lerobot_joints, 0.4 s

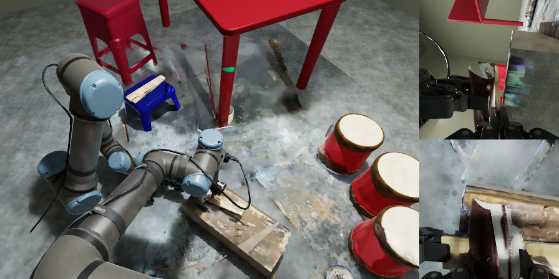R joints -45 -103 -105 -67 92 11, 457 -30 122, -6 -4 -100, 55 -83 1, 51. L joints -74 -120 -153 -62 -23 -121, 415 27 97, 57 -81 15, -2 -20 -98, 5. Camera 260 -400 1034, 29 51 -81, 87 -49 0
{"right_j1.pos": -45.2, "right_j2.pos": -103.1, "right_j3.pos": -105.3, "right_j4.pos": -66.9, "right_j5.pos": 91.6, "right_j6.pos": 11.2, "right_grip.pos": 58, "left_j1.pos": -74.3, "left_j2.pos": -120.3, "left_j3.pos": -153.1, "left_j4.pos": -61.7, "left_j5.pos": -22.6, "left_j6.pos": -121.0, "left_grip.pos": 6}

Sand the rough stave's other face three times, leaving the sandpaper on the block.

{"right_j1.pos": -47.3, "right_j2.pos": -103.0, "right_j3.pos": -105.1, "right_j4.pos": -67.4, "right_j5.pos": 91.5, "right_j6.pos": 9.2, "right_grip.pos": 13, "left_j1.pos": -74.3, "left_j2.pos": -120.3, "left_j3.pos": -153.1, "left_j4.pos": -61.6, "left_j5.pos": -22.5, "left_j6.pos": -121.0, "left_grip.pos": 0}
